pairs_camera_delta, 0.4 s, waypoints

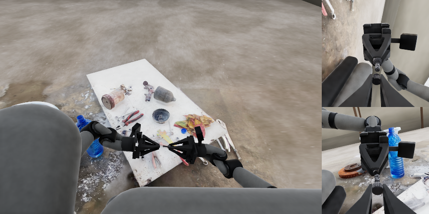R 43 163 642, -99 -12 -9, -1 -55 84, 13. L -18 158 635, 99 11 10, 15 -81 -57, 10. Base. Camera 767, 1 -71 -71

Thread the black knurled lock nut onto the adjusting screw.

R: position x=+0 y=+0 z=+0 rotation rx=+0.0 ry=+0.1 rz=+0.1 grip=-13 | L: position x=+6 y=+3 z=-1 rotation rx=-0.2 ry=+0.4 rz=+0.3 grip=-10 | base forward=+0 left=+0 turn_left=+0.0
